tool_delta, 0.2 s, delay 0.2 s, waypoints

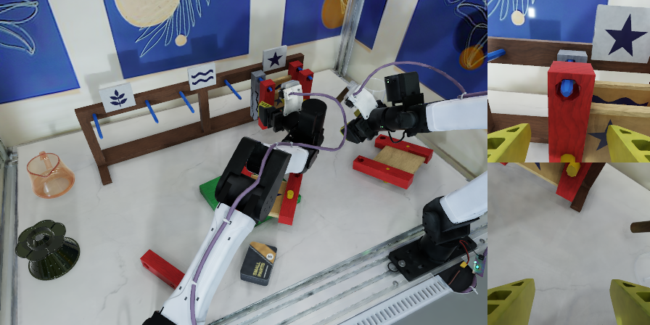R 298 584 748, -41 61 68, 65 -33 68, 56. L 84 552 799, -47 -2 88, 88 -4 47, 57. Camera 693, 0 70 71, 100 0 0

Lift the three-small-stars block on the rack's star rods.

R500499500500501500501 L492501510497497504501
